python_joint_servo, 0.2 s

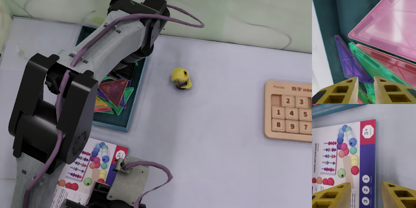R joints 77 95 53 -26 28 83, 154 92 59, 53 22 -82, -11 -94 -32, 33. L joints -20 136 107 -69 -35 -15, 427 175 29, 8 58 -81, -10 -81 -58, 17. Camera 56 -2 817, 35 4 -94, 11 -99 0
right.servo_j([1.341, 1.658, 0.925, -0.450, 0.485, 1.453])
right.gripper.move(0.033)
left.servo_j([-0.346, 2.371, 1.860, -1.210, -0.608, -0.269])
left.gripper.move(0.017)

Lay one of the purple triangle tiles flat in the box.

right.gripper.move(0.034)
left.servo_j([-0.346, 2.372, 1.864, -1.216, -0.682, -0.270])
left.gripper.move(0.016)
